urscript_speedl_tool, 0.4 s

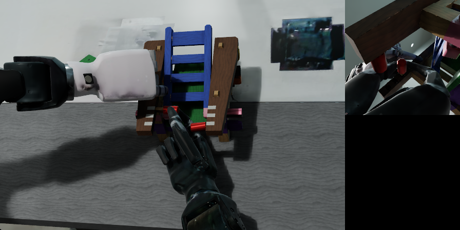R -116 600 493, -38 -62 69, 9 71 69, 13, tips 3 92 172, 5 131 183, -7 91 119, -28 92 121, -46 95 119. L -160 601 540, 5 87 49, 99 1 -12, 34, tips 14 101 164, 16 159 170, 22 103 108, 41 105 108, 58 110 105. Camera 720, -15 77 62, 98 19 0

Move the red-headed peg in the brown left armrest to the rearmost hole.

speedl(in_tool([0.003, 0.001, 0.000, 0.00, -0.01, 0.00]), a=5) # right
rq_move(255) # right
set_thumb([0.000, 0.000, 0.000]) # right
set_index([0.000, 0.000, 0.000]) # right
set_middle([0.000, 0.000, 0.000]) # right
set_ring([0.000, 0.000, 0.000]) # right
set_little([0.000, 0.000, 0.000]) # right
speedl(in_tool([0.000, 0.000, 0.000, 0.00, 0.00, 0.00]), a=5) # left
rq_move(255) # left
set_thumb([0.000, 0.000, 0.000]) # left
set_index([0.000, 0.000, 0.000]) # left
set_middle([0.000, 0.000, 0.000]) # left
set_ring([0.000, 0.000, 0.000]) # left
set_little([0.000, 0.000, 0.000]) # left
